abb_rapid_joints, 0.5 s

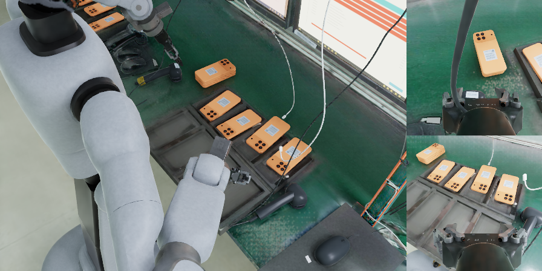R joints 35 -15 -113 141 64 -27 14, 299 -227 142, 55 32 -77, 50 -87 0, 96. L joints -27 -11 93 -110 -103 34 -23, 475 335 104, 44 -11 -89, -25 -97 -1, 73. Camera -135 -705 1063, 37 53 -77, 82 -57 0
T_ROB_R: MoveAbsJ [34.8,-15.3,-113.5,141.4,63.6,-27.1,13.9], vmax, fine, tool0;
T_ROB_R: g_MoveTo 95.7;
T_ROB_L: MoveAbsJ [-27.5,-11.1,92.5,-109.6,-103.5,34.5,-23.1], vmax, fine, tool0;
T_ROB_L: g_MoveTo 72.8;

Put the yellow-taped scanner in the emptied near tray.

T_ROB_R: g_MoveTo 96.1;
T_ROB_L: MoveAbsJ [-27.9,-3.9,94.1,-111.5,-94.5,38.0,-15.3], vmax, fine, tool0;
T_ROB_L: g_MoveTo 65.6;
